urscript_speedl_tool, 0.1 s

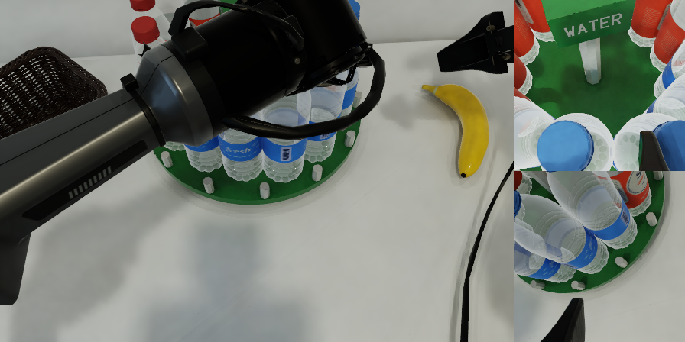R 231 336 359, -53 73 43, 83 34 44, 100. L 24 332 351, 3 76 65, 100 1 -5, 34. Camera 587, -3 84 54, 100 4 0

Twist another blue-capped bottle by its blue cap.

speedl(in_tool([0.000, 0.000, 0.000, 0.00, 0.00, 0.00]), a=5) # right
rq_move(0) # right
speedl(in_tool([0.018, 0.016, -0.033, -0.07, 0.10, 0.03]), a=5) # left
rq_move(208) # left
